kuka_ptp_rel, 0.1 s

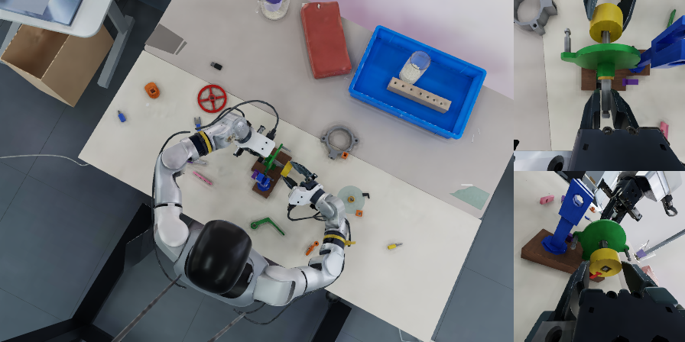R joints -34 -40 37 39 8 -53 36, 313 -57 75, 35 91 -23, 75 -13 65, 46. L joints -82 42 -79 27 -34 18 -64, 327 40 80, -5 -48 -87, -99 13 -2, 12. Camera 49 -72 1468, 16 7 -98, 40 -91 0

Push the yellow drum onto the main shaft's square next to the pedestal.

R: PTP_REL {A1 -0.01, A2 0.20, A3 0.09, A4 -0.74, A5 -0.39, A6 0.83, A7 -0.46}
R: GRIP(0.0)
L: GRIP(0.0)
